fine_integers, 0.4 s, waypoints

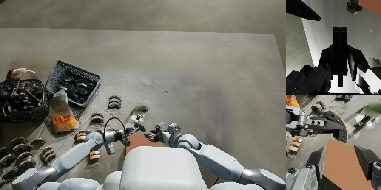R 371 19 219, 38 62 -69, 55 -75 -37, 46. L 406 62 194, 41 -81 -42, -4 45 -89, 19. Camera -1 30 1442, 45 2 -89, 3 -100 -1
37078,1948,21943,-23903,-5993,-7556,4611,40619,6218,19402,-3582,23691,-14480,1892

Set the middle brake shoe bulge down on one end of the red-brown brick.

36278,-1605,18155,-21115,-12570,-7447,4566,38563,8342,17096,-10044,25347,-13642,0
